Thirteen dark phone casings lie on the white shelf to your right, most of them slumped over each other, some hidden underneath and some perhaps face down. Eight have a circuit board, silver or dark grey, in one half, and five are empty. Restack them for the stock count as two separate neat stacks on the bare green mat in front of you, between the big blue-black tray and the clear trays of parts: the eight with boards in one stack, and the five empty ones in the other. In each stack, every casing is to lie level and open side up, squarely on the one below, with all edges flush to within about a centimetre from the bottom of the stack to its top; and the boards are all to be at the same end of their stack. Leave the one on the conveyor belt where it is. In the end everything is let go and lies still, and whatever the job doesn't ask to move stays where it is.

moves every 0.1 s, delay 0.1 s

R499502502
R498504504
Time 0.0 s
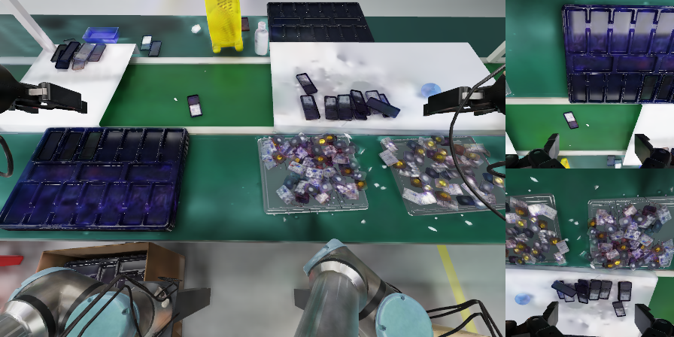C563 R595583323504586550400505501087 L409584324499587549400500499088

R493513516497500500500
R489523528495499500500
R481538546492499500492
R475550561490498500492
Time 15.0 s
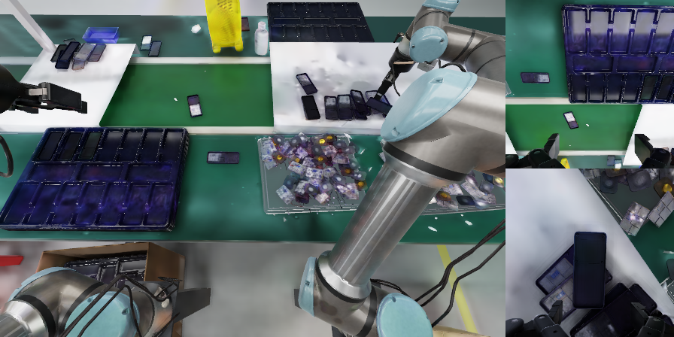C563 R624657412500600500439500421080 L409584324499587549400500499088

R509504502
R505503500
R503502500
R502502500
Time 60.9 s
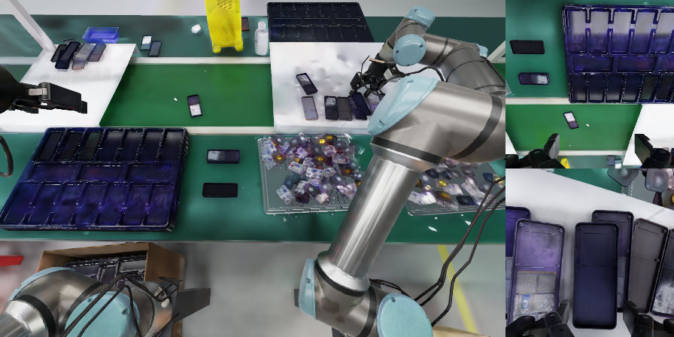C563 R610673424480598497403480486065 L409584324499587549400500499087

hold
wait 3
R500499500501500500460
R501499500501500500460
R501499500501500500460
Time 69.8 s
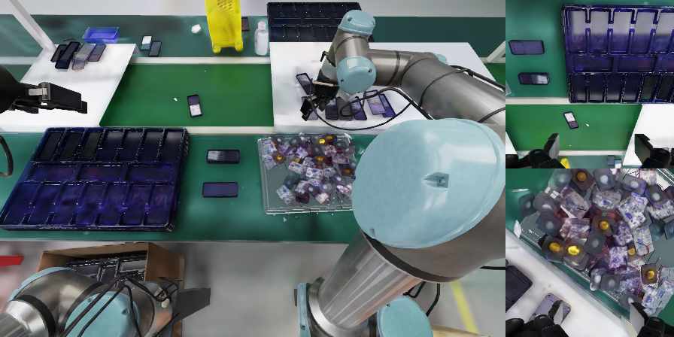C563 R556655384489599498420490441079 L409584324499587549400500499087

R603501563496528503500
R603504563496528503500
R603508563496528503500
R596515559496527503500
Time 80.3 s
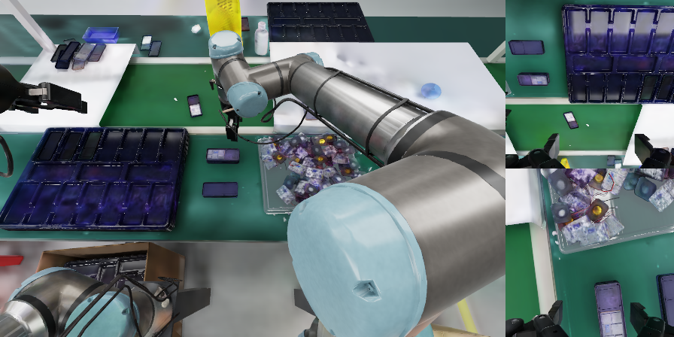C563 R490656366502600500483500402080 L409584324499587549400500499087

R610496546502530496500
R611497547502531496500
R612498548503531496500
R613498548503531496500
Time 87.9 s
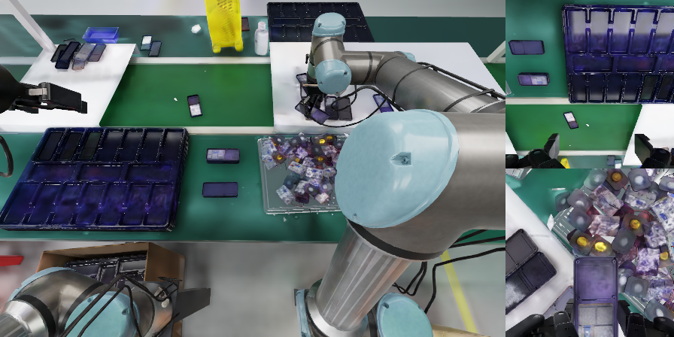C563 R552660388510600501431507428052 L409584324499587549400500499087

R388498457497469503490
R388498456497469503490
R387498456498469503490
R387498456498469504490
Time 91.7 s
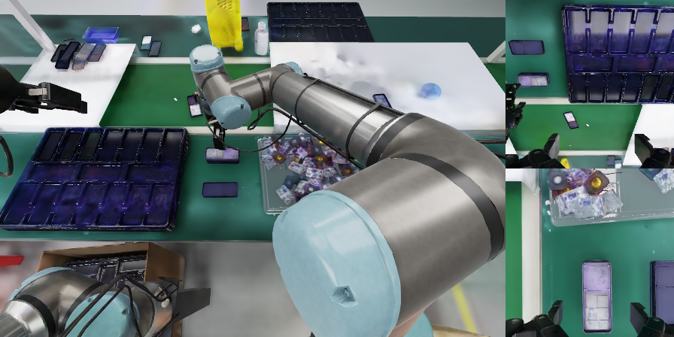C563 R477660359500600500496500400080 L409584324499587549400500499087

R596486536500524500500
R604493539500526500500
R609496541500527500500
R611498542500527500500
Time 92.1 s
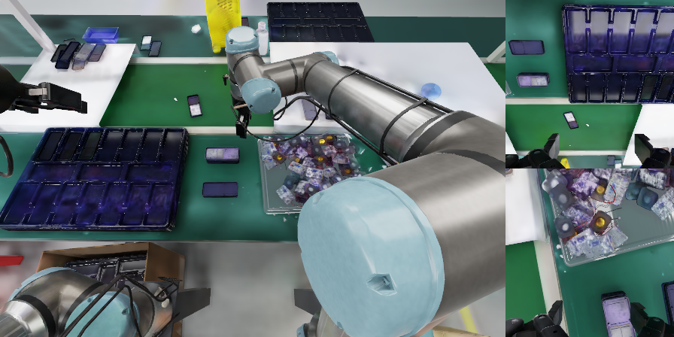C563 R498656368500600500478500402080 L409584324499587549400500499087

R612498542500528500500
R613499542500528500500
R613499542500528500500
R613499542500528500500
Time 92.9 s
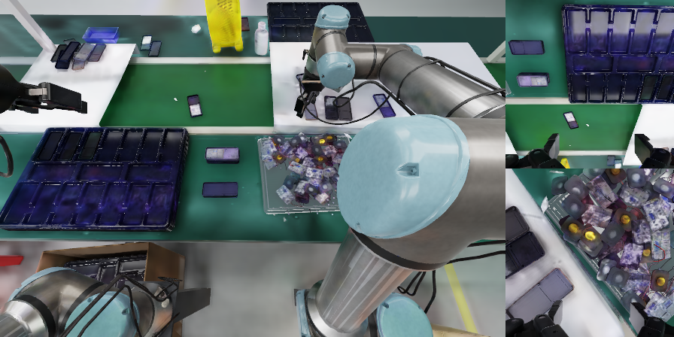C563 R551655389500600500437500423080 L409584324499587549400500499087

R613500543500528500500
R613500543500528500500
R613500543500528500500
R613500542500528500500
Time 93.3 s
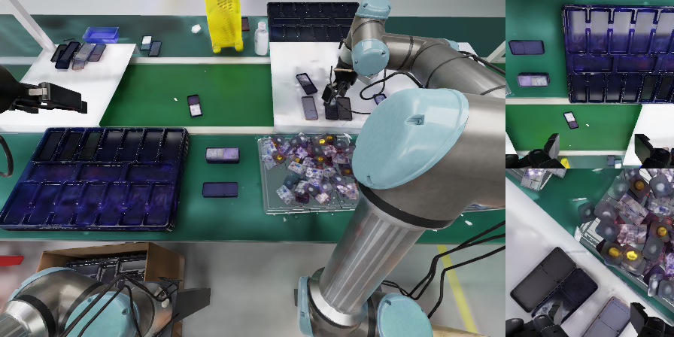C563 R578655400500600500420500440080 L409584324499587549400500499087

R613500542500528500500
R613505542500528500500
R613510542500528500500
R606517539500526500500
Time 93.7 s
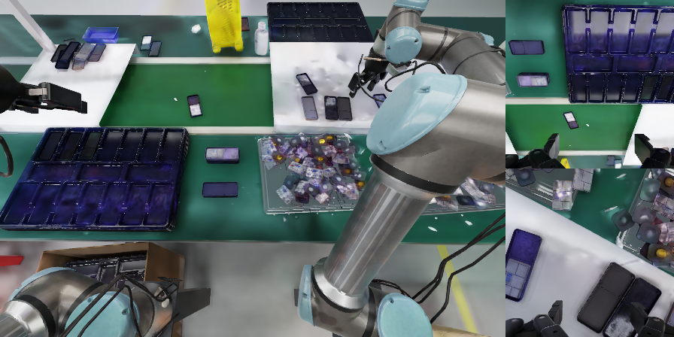C563 R605656410500600500409500460080 L409584324499587549400500499087

R599523537500524500500
R579523529500519500500
R561522522500515500500
R540516514500510500500
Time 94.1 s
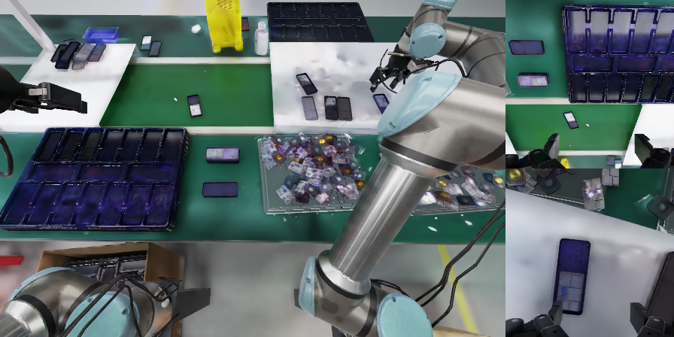C563 R629660419500600500402500479080 L409584324499587549400500499087

R524510508500506500500
R513505504500503500500
R506503502
R503501501
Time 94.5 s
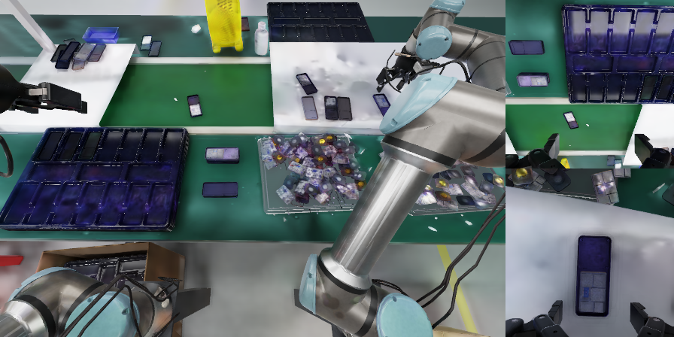C563 R636663422500600500401500485080 L409584324499587549400500499087

hold
hold
hold
hold
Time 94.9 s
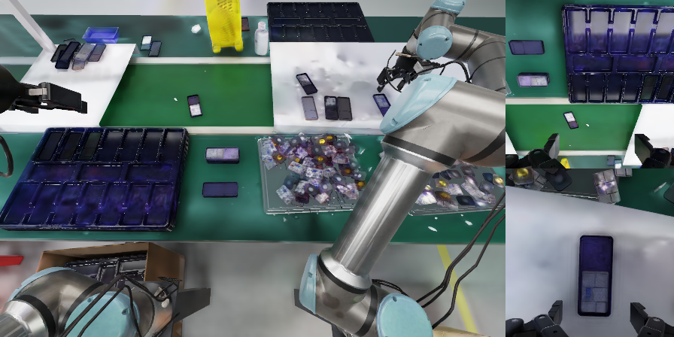C563 R637663422500600500401500485080 L409584324499587549400500499087

hold
R500501498
R500502497
R501509491
R502514486
R503521481
R503528478
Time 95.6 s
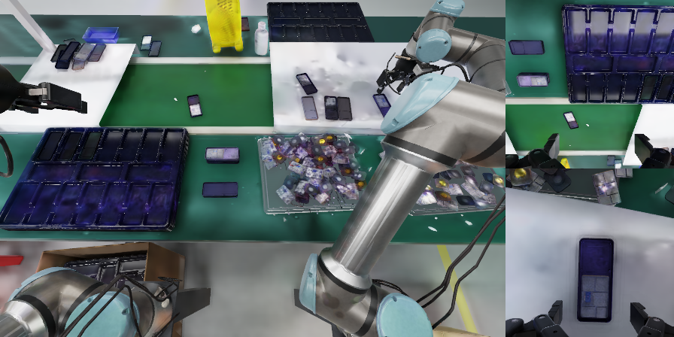C563 R637666421499600499401499485080 L409584324499587549400500499087

R503530481
R502529485
R501522490
R501516494
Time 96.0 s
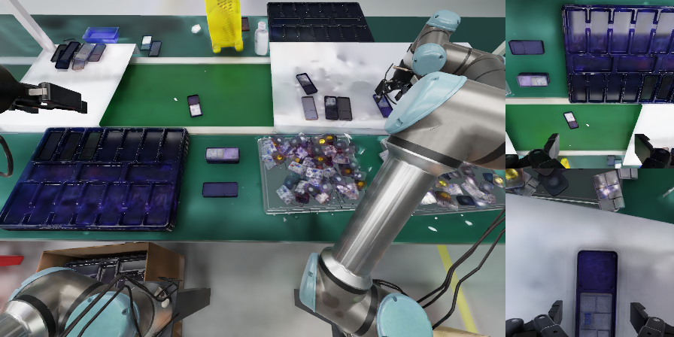C563 R638673416499600499401499485080 L409584324499587549400500499087

R500509497
R500504499
hold
hold
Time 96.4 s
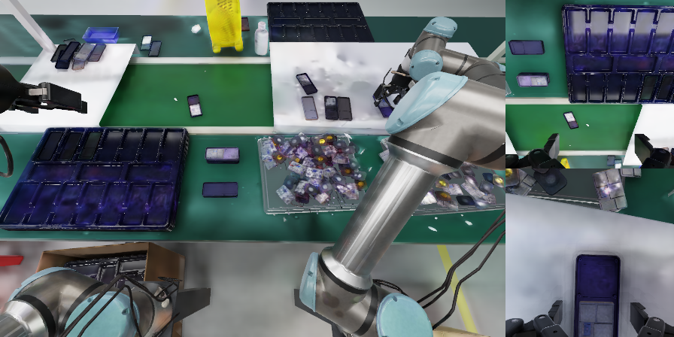C563 R638676415500600500401500485080 L409584324499587549400500499087

hold
R500500500500500500460
R500500500500500500460
R500500500500500500460
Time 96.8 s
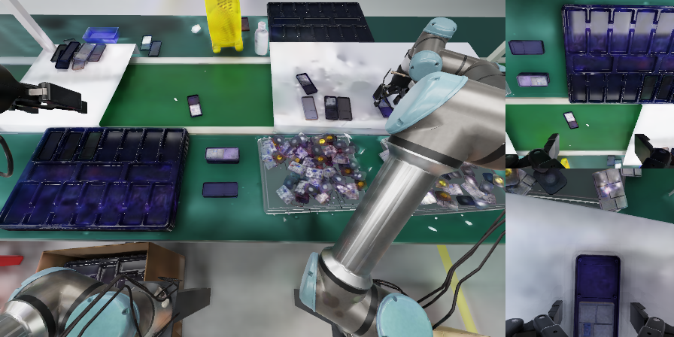C563 R638676415500600500401500485079 L409584324499587549400500499087

hold
R500499500500500500460
R500499500500500500460
R500494500500500500460
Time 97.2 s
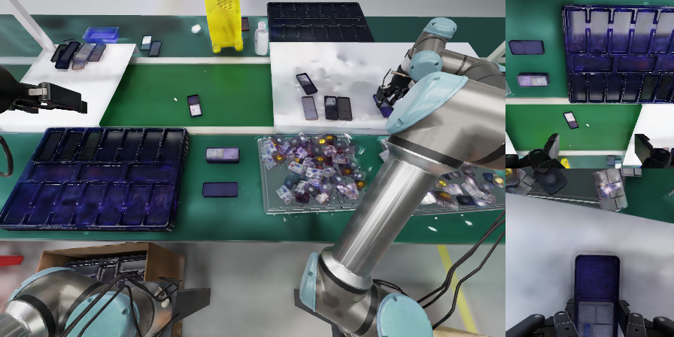C563 R638676415500600500401500485052 L409584324499587549400500499087

R500490500500500500460
R500475500
R500462500
R495454498500499500490
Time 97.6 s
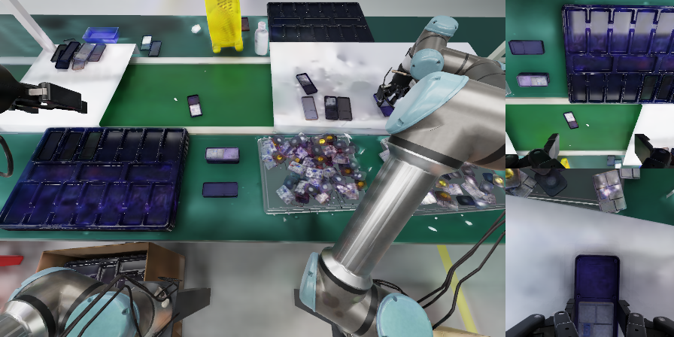C563 R638674415500600500401499485052 L409584324499587549400500499087

R489450496500498500490
R470458490500493500490
R451468484500488500490
R428479477500482500490
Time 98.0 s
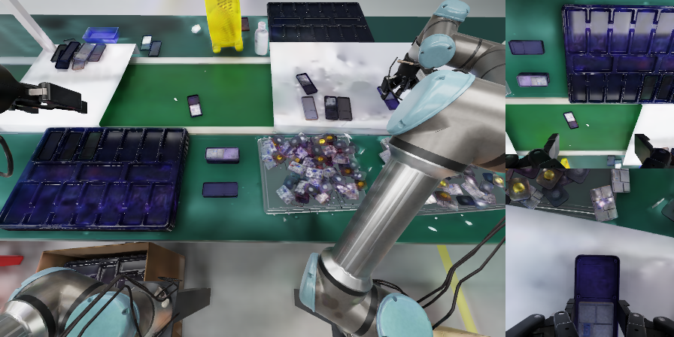C563 R635663414500600500401500483052 L409584324499587549400500499087

R411489470500478500490
R399494466500475500490
R392497463501474500490
R389499461500473500490
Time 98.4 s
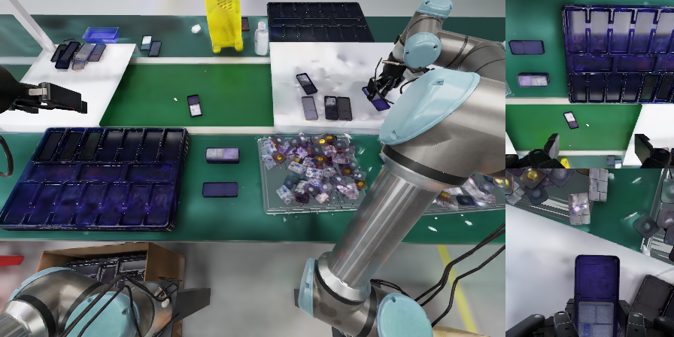C563 R616659407500600499406499467052 L409584324499587549400500499087

R387500460500472500490
R386500460500472500490
R386500460500472500490
R386500460500472500490
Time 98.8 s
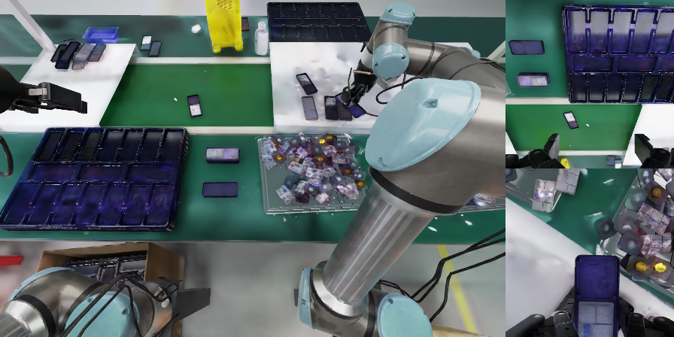C563 R589659398500600499416499446052 L409584324499587549400500499087

R386500460501472500490
R386500460501472500490
R386500460501472500490
R386500460500472500490
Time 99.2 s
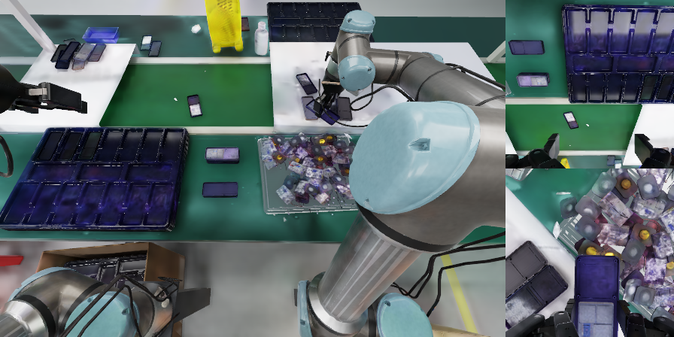C563 R562659389500600500430500428052 L409584324499587549400500499087

R386500460500472500490
R385500460500472500490
R386500460500471500490
R386500460500471500490
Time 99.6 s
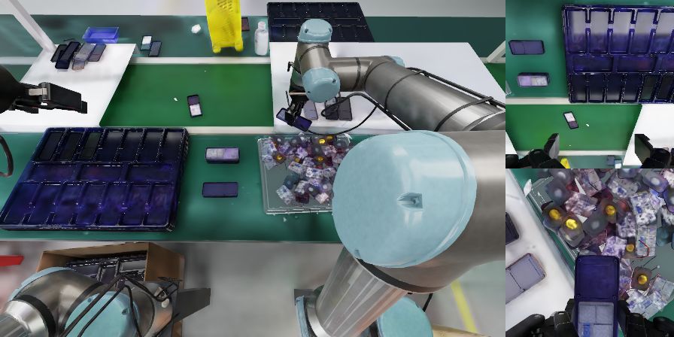C563 R534659379500600500449500414052 L409584324499587549400500499087

R386500459500471500490
R386500459500472500490
R385500460500472500490
R389502461500473500490
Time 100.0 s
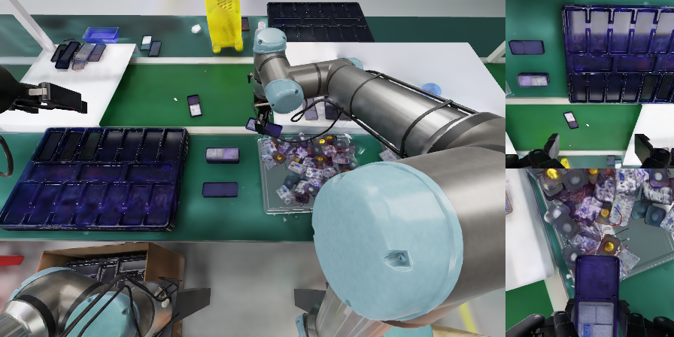C563 R507659370500600500471500404052 L409584324499587549400500499087

R393504462500474500490
R411513468500478500490
R427522474500482500490
R450533482500488500490
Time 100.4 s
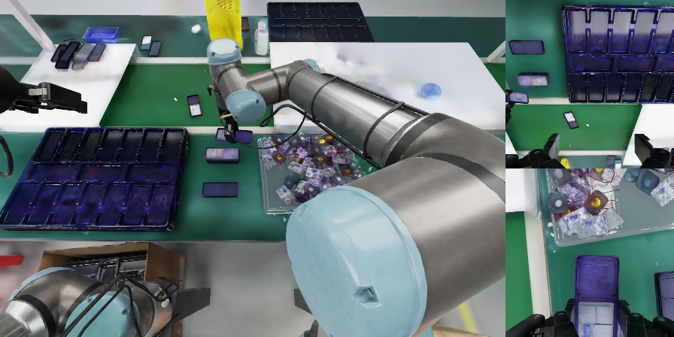C563 R482660361500600500492500400052 L409584324499587549400500499087

R468542489500492500490
R482545494500496500490
R491546496
R496539497
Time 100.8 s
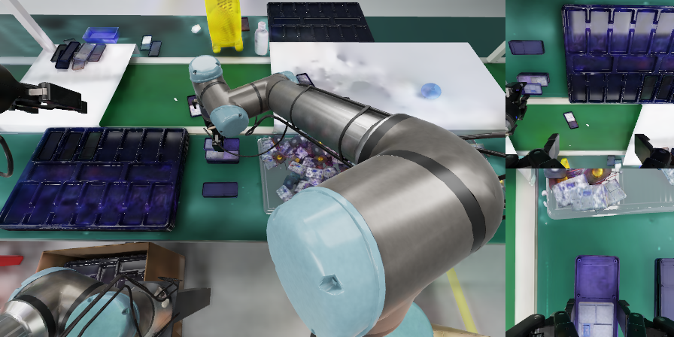C563 R473668358500600500500500400052 L409584324499587549400500499087

R498531498
R499523499
R499517499
R499511499
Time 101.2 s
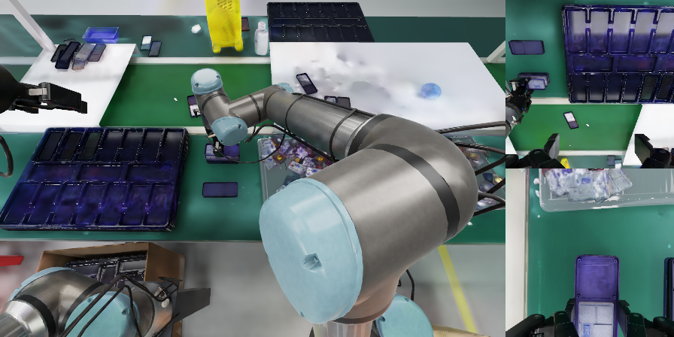C563 R472676358500600500500500400052 L409584324499587549400500499087

R499507499
R499505499
R499503499
R499502499
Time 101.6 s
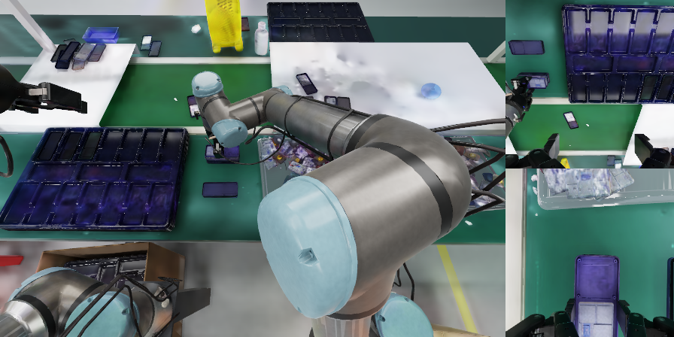C563 R472678358500600500500500400052 L409584324499587549400500499087

hold
hold
hold
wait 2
R500499500500500500528
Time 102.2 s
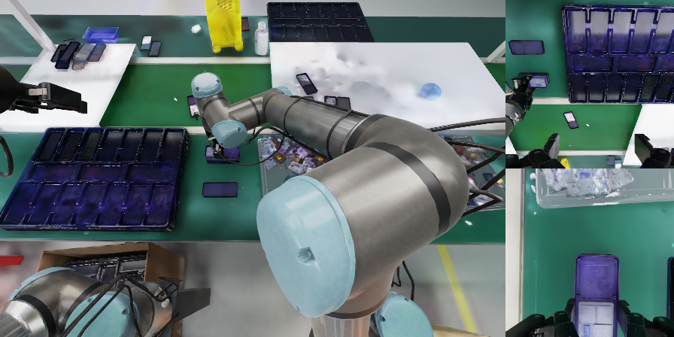C563 R472678357500600500500500400052 L409584324499587549400500499087

R500499500500500500528
R500497500500500500528
R500494500500500500528
R500481501500500500522
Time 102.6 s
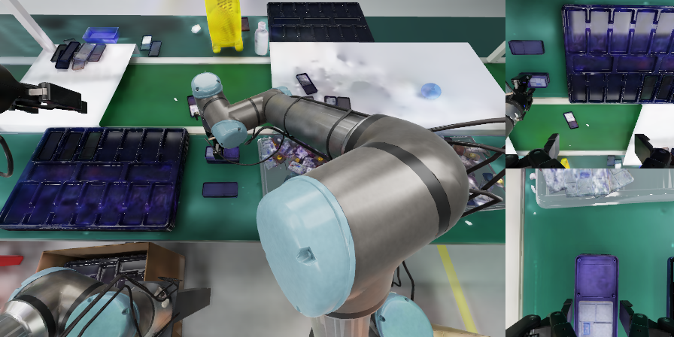C563 R472678357500600500500500400065 L409584324499587549400500499087

R500468501500500500507
R501452502
R502440502
R512439509500506500500
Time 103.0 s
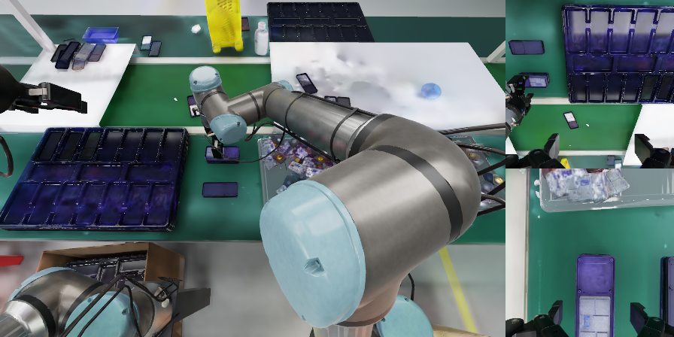C563 R472672357500600499500499400080 L409584324499587549400500499087

R523441516501511500500
R543455530501521500500
R560468542501530500500
R576480553500538500500
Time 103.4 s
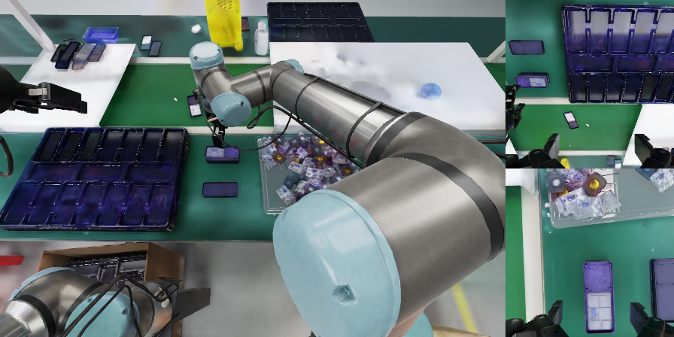C563 R477659361500600499492499400080 L409584324499587549400500499087

R587488560500543500500
R594493564500546500500
R598496566500548500500
R600499567500549500500
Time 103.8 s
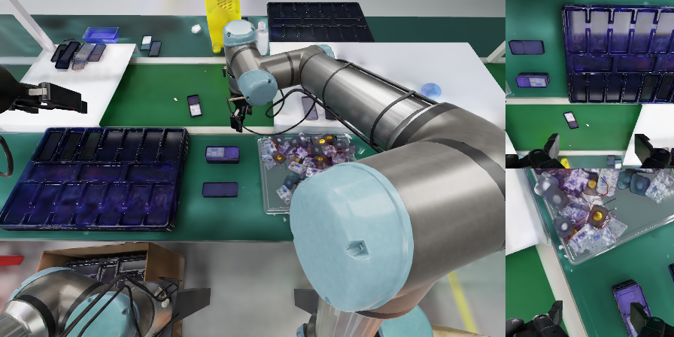C563 R496655374500600500459500409080 L409584324499587549400500499087

R601500568500549500500
R601501568500549500500
R601501568500549500500
R601506568500549500500
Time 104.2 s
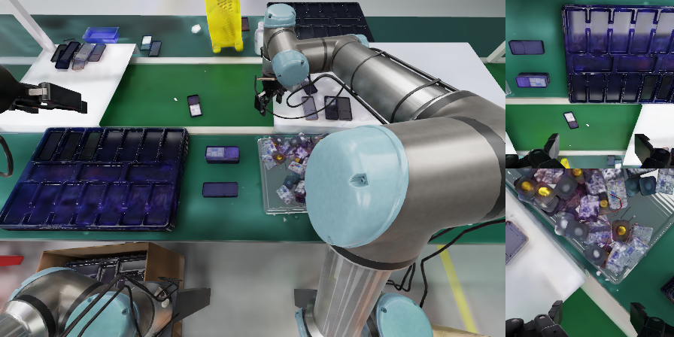C563 R520655391500600500426500433080 L409584324499587549400500499087

R601512568500549500500
R594519563500546500500
R587525558500543500500
R569524545500534500500
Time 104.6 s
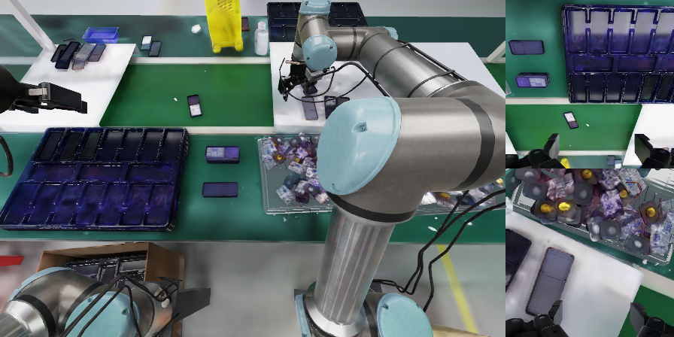C563 R543658407500600500406500467080 L409584324499587549400500499087

R552522534500525500500
R534515522500516500500
R520510513500509500500
R511505508500505500500
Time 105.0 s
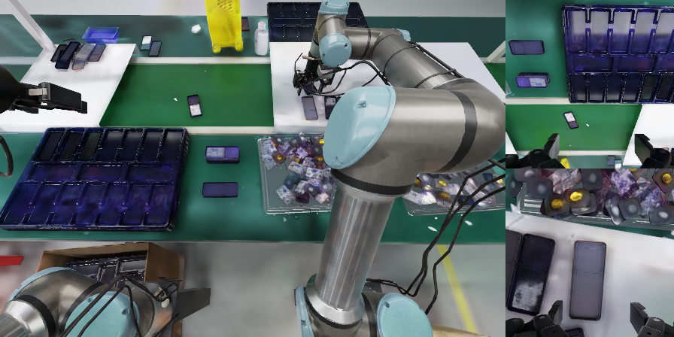C563 R556663416500600499401500490080 L409584324499587549400500499087

R506502504
R504501503
R502501501
R502501501
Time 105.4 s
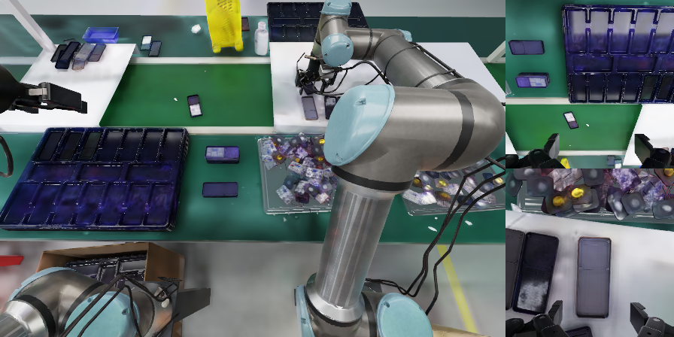C563 R558664417500600499400500493080 L409584324499587549400500499087

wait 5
R499500498
R499502497
R500508491
R501513486
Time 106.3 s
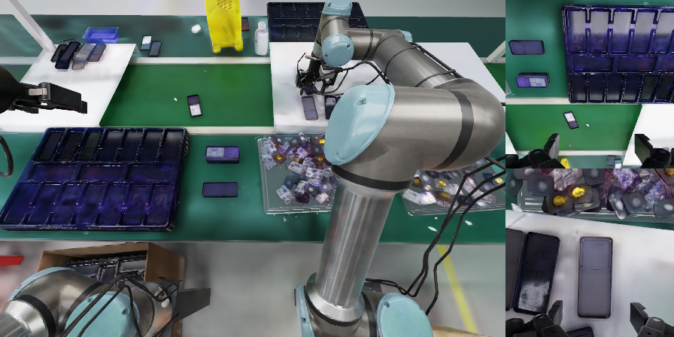C563 R559664417500600499400500493080 L409584324499587549400500499087

R502521481
R502527478
R502529481
R501528485
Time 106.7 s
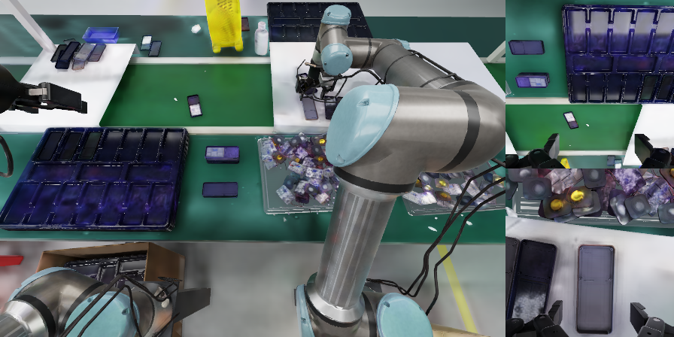C563 R559669413500600499400500493080 L409584324499587549400500499087

R501522490
R501515494
R500509497
R500505498
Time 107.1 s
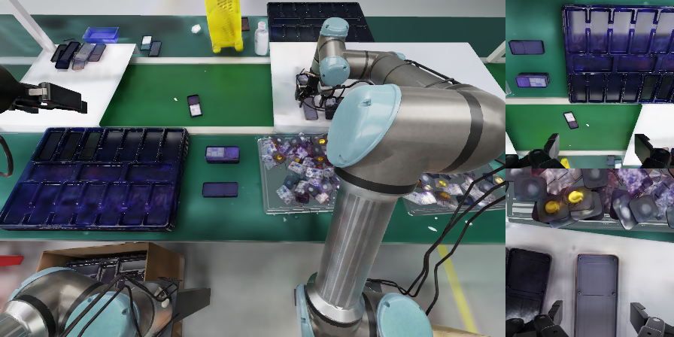C563 R559675410500600499400500493080 L409584324499587549400500499087

R500503499
R500502499
hold
hold
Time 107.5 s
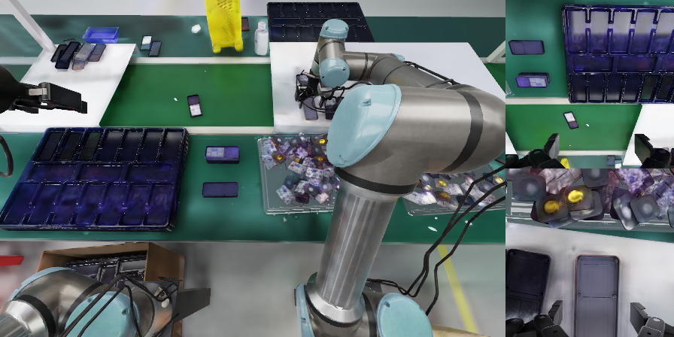C563 R559675410500600500400500493080 L409584324499587549400500499087

R500502500500500500460
R500502500500500500460
R500501500500500500460
hold
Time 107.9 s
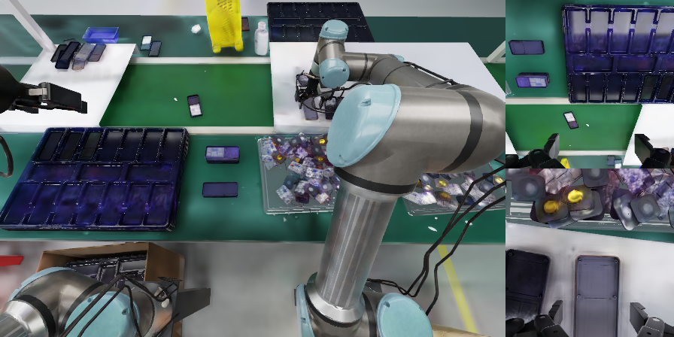C563 R559676410500600499400500493072 L409584324499587549400500499087

R500500500500500500460
R500500500500500500460
R500495500500500500460
R500490500500500500460
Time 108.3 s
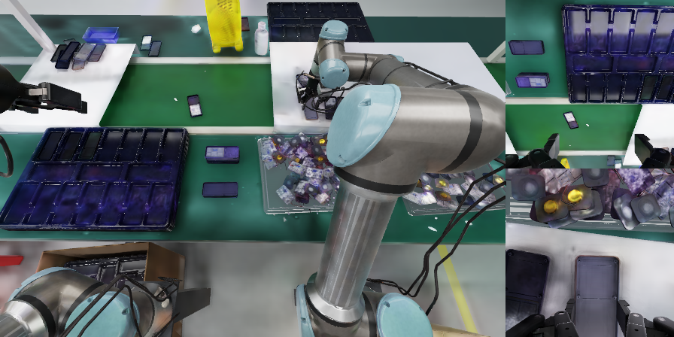C563 R559676410500600499400500493052 L409584324499587549400500499087

R500475500
R500461500
R496451497501498500490
R492447492501496500490
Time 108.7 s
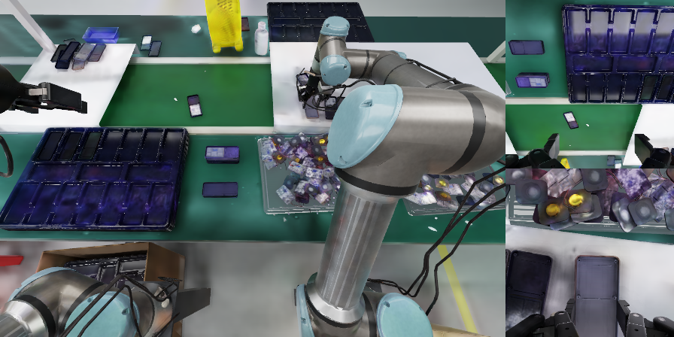C563 R559672410500600499400500493052 L409584324499587549400500499087

R477455478501489500490
R463465465501482500490
R446477448500474500490
R433487434500468500490
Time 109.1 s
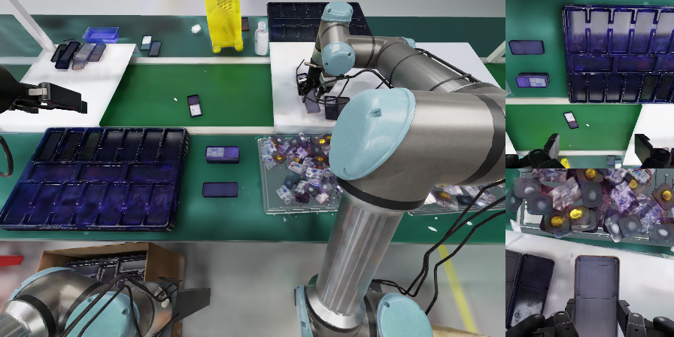C563 R555662406500600500401500486052 L409584324499587549400500499087

R424492425500463500490
R419495419501460500490
R417497416501459500490
R416497415501458500490
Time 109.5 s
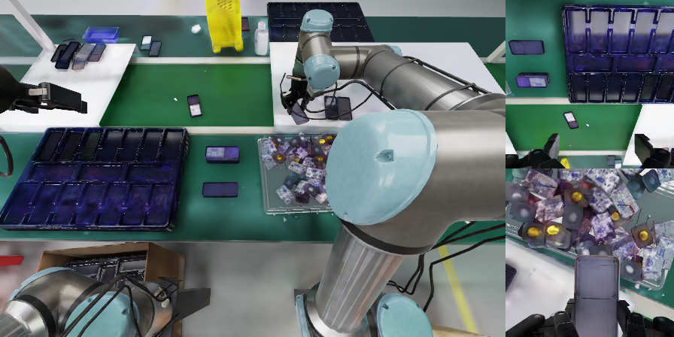C563 R538660389500600499409500458052 L409584324499587549400500499087

R415498414500458500490
R415498414500458500490
R415498414500458500490
R415498414500458500490
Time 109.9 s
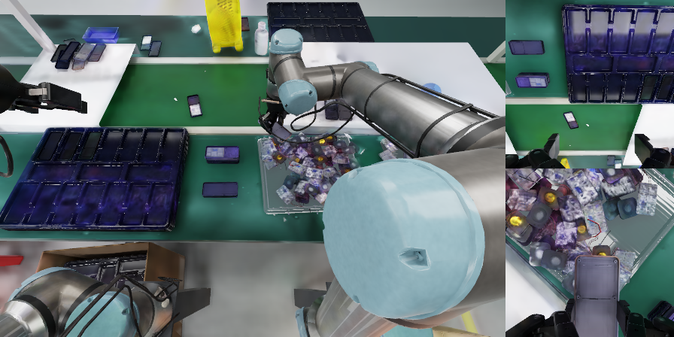C563 R517659368500600499429500429052 L409584324499587549400500499087

R415498414500458500490
R415498414501458500490
R416500415501458500490
R416502416501459500490
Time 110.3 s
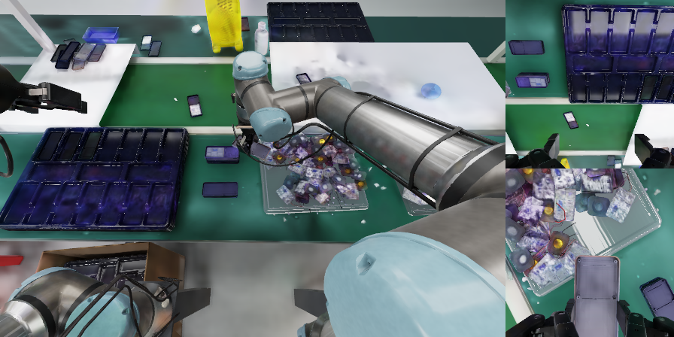C563 R497659348500600499458499409052 L409584324499587549400500499087

R425512424500463500490
R434521433500467500490
R451534450500475500490
R466546464500483500490
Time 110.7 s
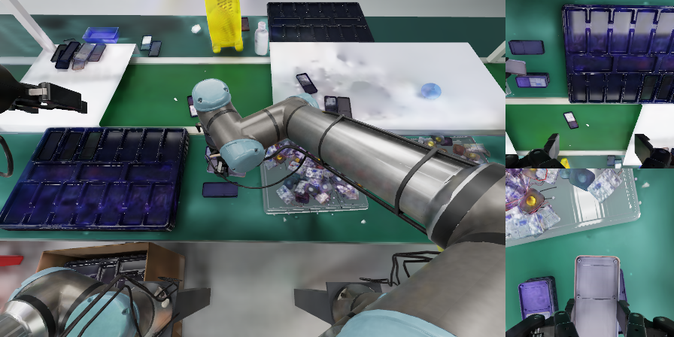C563 R479662330500600500488500401052 L409584324499587549400500499087

R479551478500490500490
R489553488500494500490
R494546493500497500490
R497538496
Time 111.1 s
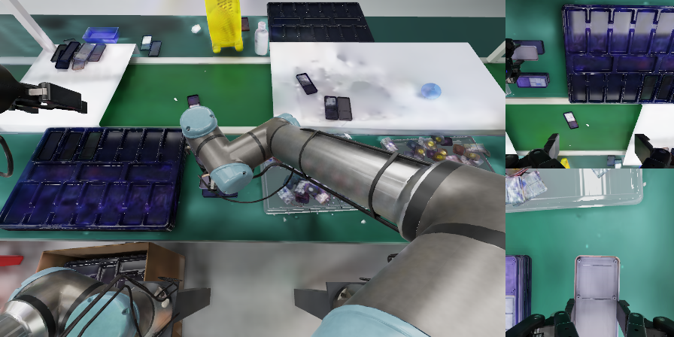C563 R472673323500600500499500400052 L409584324499587549400500499087

R498528498
R499520499
R499513499
R499508499
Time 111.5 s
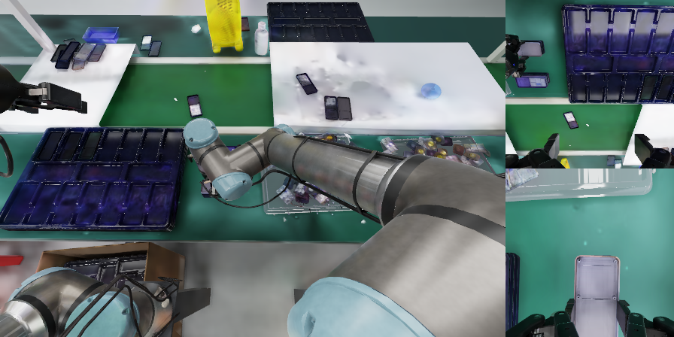C563 R472681323500600500500500400052 L409584324499587549400500499087

R499505499
R499502499
hold
hold
